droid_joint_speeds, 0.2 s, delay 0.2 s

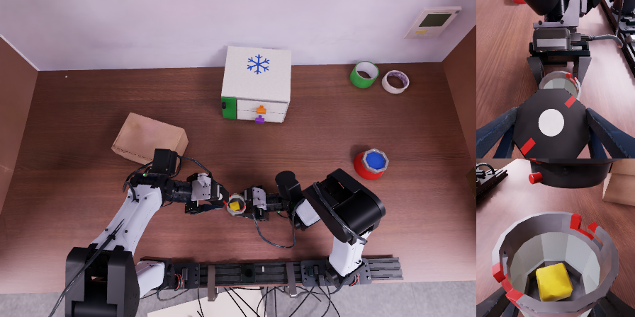R joints 29 114 21 58 -54 -30, 203 29 27, 1 94 -34, 100 -1 1, 58. L joints -7 80 41 -43 56 81, 211 87 118, -1 -83 -55, -100 1 -1, 58. Camera 29 34 894, 36 -1 -93, -2 -100 0

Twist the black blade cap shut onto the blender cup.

[0.00, 0.00, 0.00, 0.01, 0.00, 0.00, 0.57, -0.01, -0.01, 0.01, -0.01, 0.00, -0.02, 0.58]
